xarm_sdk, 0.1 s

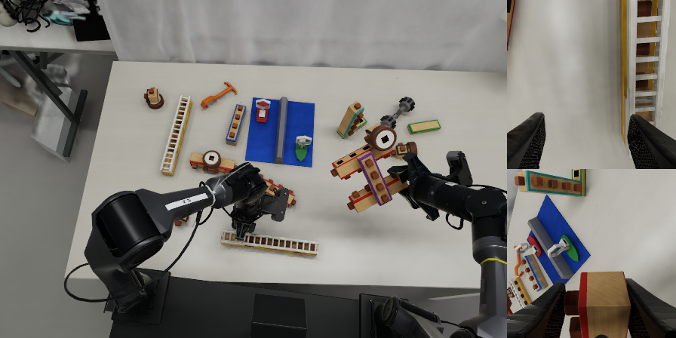R 290 -272 218, 53 37 -76, -54 -55 -64, 43. L 209 59 81, 0 -1 -100, -99 13 0, 63. Camera -38 35 950, 39 3 -92, 11 -99 2
right.set_servo_cartesian([290.3, -272.2, 218.4, -140.2, -5.0, -48.7])
right.set_gripper_position(363)
left.set_servo_cartesian([208.9, 58.8, 80.5, 179.9, -0.4, -97.4])
left.set_gripper_position(535)

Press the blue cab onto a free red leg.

right.set_servo_cartesian([290.1, -272.1, 218.1, -140.2, -4.9, -48.7])
right.set_gripper_position(0)
left.set_servo_cartesian([244.2, 39.8, 83.4, 179.9, 0.1, -103.5])
left.set_gripper_position(534)
